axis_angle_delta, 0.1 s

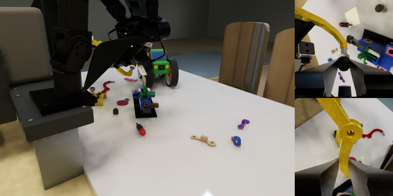R 223 -84 216, -9 76 -64, 83 42 38, 15. L 310 -51 192, -19 -70 -69, 30 63 -72, 21. Camera -146 -737 383, 56 74 -37, 79 -61 0

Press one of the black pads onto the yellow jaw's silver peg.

right position: 0.2 -0.4 -0.4; rotation: -0.92 -0.30 -0.25 1.6; gripper: 0.0
left position: -0.1 0.1 -0.1; rotation: 0.92 -0.24 -0.32 0.4; gripper: 0.9
